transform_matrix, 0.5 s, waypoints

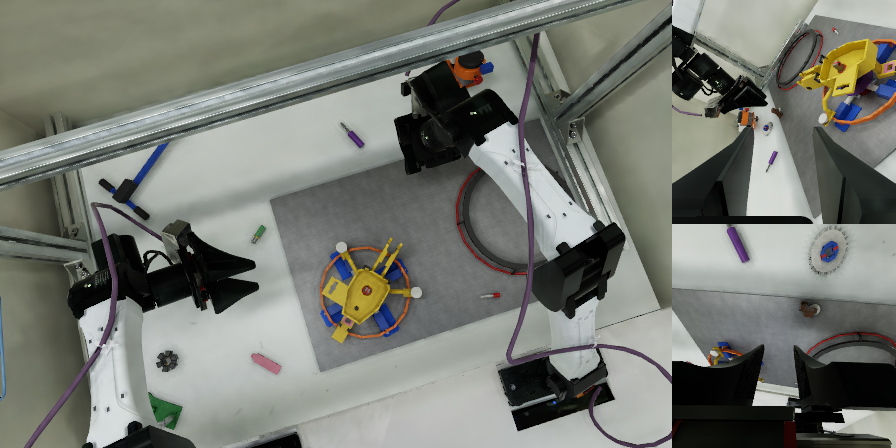R 458 -164 113, 24 14 -96, 6 -99 -13, 46. L 331 191 210, 11 -94 -32, -57 21 -80, 50. Camera 233 70 956, 18 -5 -98, -28 -96 0
right matrix: 0.970 0.056 0.235 0.458 0.023 -0.990 0.138 -0.164 0.241 -0.128 -0.962 0.113; gripper: 0.046
left matrix: -0.815 -0.570 0.109 0.331 -0.271 0.208 -0.940 0.191 0.513 -0.795 -0.323 0.210; gripper: 0.050

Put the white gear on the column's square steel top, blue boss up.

right matrix: 0.861 0.325 0.391 0.528 0.276 -0.945 0.177 -0.205 0.427 -0.044 -0.903 0.080
left matrix: -0.814 -0.571 0.108 0.331 -0.271 0.209 -0.940 0.191 0.513 -0.794 -0.325 0.210
